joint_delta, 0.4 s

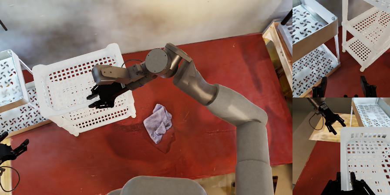R joints 71 15 -60 -89 40 41 58, 346 182 341, -24 83 -50, 96 28 1, 20. L joints 64 29 -81 -128 -41 39 -60, 253 450 253, 75 -28 -60, -35 -94 0, 70. Camera 106 21 1084, 31 -1 -95, -4 -100 0

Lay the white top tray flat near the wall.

R554484526517522545519480
